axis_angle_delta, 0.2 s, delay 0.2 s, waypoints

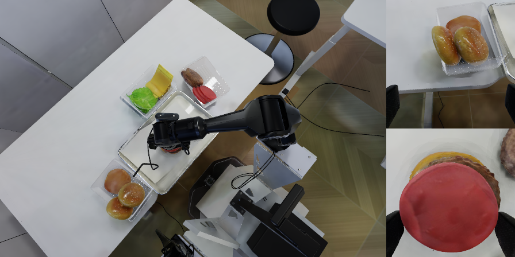R 282 25 61, 9 2 -100, -74 -67 -8, 87. L 94 293 155, 80 4 -60, 0 -100 -7, 100. Camera 143 42 745, 16 -17 -97, -73 -68 0

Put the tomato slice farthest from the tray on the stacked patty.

right position: 0.1 -0.1 -0.2; rotation: 0.09 0.58 -0.81 0.9; gripper: 10.0
left position: 0.0 0.0 0.0
